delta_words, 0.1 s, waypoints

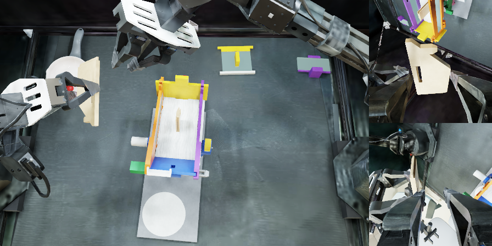R -106 508 292, -70 69 -18, 67 72 16, 26. L -175 522 247, 62 68 39, -76 64 9, 53. Camera 868, -1 94 35, 100 1 0

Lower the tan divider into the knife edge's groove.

R left 9 up 10 near 6 tipleft 2 close 1 L right 9 down 11 away 5 ccw 2 close 41
